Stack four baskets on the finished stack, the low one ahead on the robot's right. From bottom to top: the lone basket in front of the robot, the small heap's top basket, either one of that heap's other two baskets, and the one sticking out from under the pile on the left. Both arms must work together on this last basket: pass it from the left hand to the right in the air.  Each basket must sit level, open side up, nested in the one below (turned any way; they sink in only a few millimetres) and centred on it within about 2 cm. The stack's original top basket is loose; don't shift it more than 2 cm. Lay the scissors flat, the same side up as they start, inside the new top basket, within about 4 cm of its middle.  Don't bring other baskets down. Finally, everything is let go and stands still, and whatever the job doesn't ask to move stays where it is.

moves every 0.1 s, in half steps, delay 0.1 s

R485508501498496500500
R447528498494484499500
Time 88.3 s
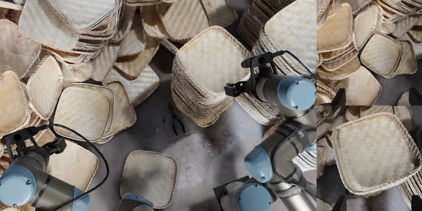C573 R565736341484588545595500532087 L411734290483588545594501534087

R390560489489468495500
R336590472483450492500
R301614446480438489500
R287630411478430487500
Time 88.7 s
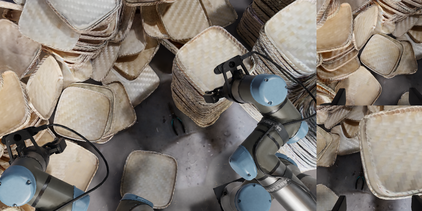C573 R543747338478591534585501552087 L411734290483588545594501534087

R289640375477426484500
R308642345477424482500
R337638327479428483500
R374626325483434484500
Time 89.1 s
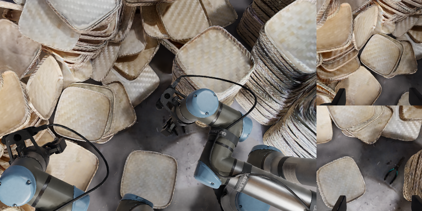C573 R503776310478597507548504588087 L411734290483588545594501534087

R410608339485444484500
R446582370489456487500
R472552418494472490500
R490524463497488495500
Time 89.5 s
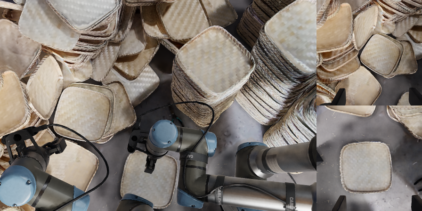C573 R490792286486599494520508598087 L411734290483588545594501534087

R496506491
hold
hold
hold
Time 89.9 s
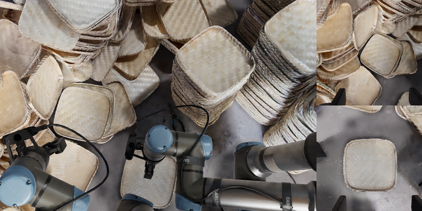C573 R490793284487599494519509598087 L411734290483588545594501534087

R495504503
R486520507
R473544512
R463572518
R459594525
R458614531
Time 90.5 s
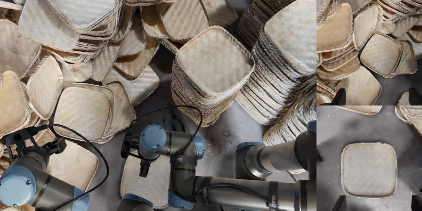C573 R485801287487599494519509598087 L411734290483588545594501534087

R463632537
R471646538
R485656540
R498660536
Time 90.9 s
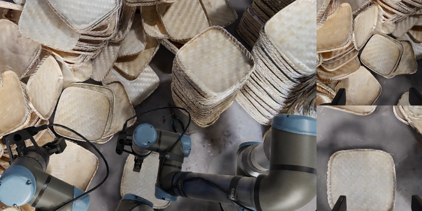C573 R478826294487599494519509598087 L411734290483588545594501534087

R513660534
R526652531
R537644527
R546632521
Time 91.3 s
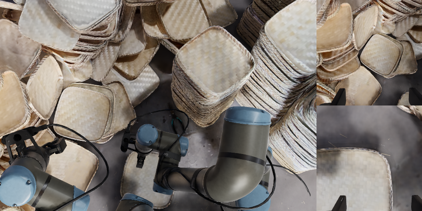C573 R481857300487599494519509598087 L411734290483588545594501534087

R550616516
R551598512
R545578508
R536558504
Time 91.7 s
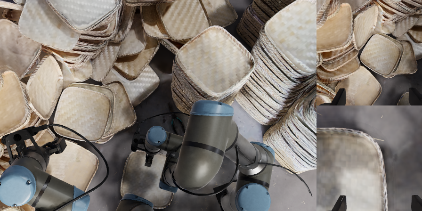C573 R490876303487599494519509598087 L411734290483588545594501534087

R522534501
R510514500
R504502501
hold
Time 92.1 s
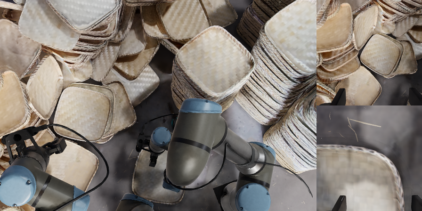C573 R492880303487599494519509598087 L411734290483588545594501534087

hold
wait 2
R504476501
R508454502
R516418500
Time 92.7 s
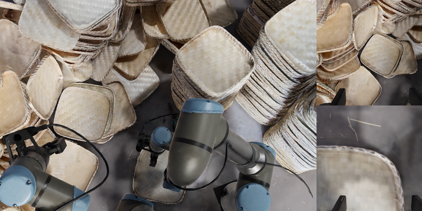C573 R493877303487599494519509598087 L411734290483588545594501534087

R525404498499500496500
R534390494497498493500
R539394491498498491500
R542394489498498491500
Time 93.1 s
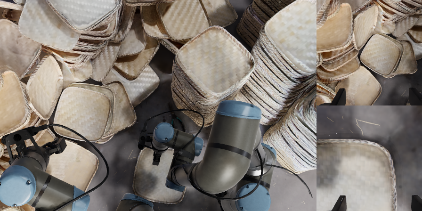C573 R498861303490599492519509598087 L411734290483588545594501534087

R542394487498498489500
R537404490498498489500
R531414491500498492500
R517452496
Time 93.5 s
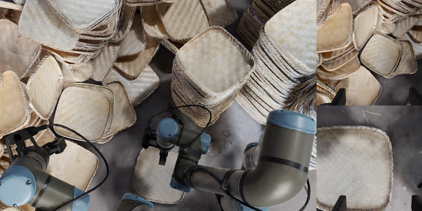C573 R506842301497600491519509598087 L411734290483588545594501534087

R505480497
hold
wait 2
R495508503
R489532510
